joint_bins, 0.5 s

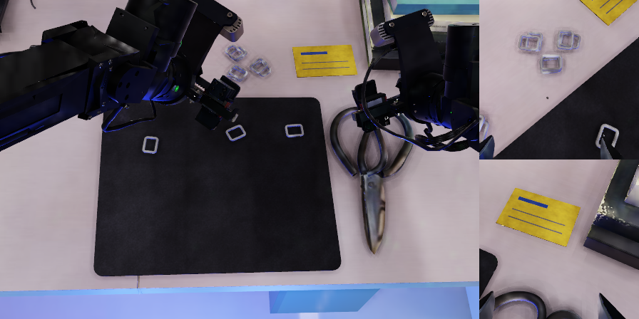R joints 1 98 54 -1 -14 -15, 438 -247 63, 65 27 -71, 38 -93 -1, 68. L joints -35 118 88 -20 2 6, 439 -9 73, 46 -40 -79, -65 -76 0, 69. Camera 4 -7 703, 46 -7 -89, -4 -100 5

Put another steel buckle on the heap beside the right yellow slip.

done
